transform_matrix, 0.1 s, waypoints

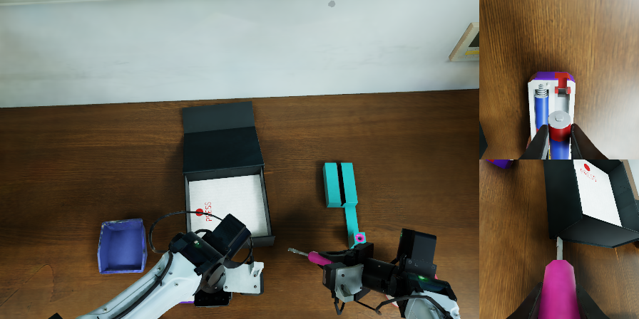R 258 -180 112, 43 73 -53, 81 -5 59, 21. L 219 44 81, -2 -9 -100, -100 1 2, 13. Camera 60 -7 941, 47 0 -88, -3 -100 -1
right matrix: -0.399 0.808 0.433 0.258 0.685 -0.052 0.727 -0.180 0.610 0.587 -0.532 0.112; gripper: 0.021
left matrix: -0.008 -1.000 -0.018 0.219 -0.996 0.009 -0.090 0.044 0.091 0.017 -0.996 0.081; gripper: 0.013

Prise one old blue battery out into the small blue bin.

right matrix: -0.398 0.810 0.432 0.258 0.682 -0.054 0.729 -0.179 0.613 0.585 -0.531 0.112; gripper: 0.007
left matrix: 0.122 -0.991 0.059 0.246 -0.987 -0.128 -0.098 0.096 0.105 -0.046 -0.993 0.105; gripper: 0.000
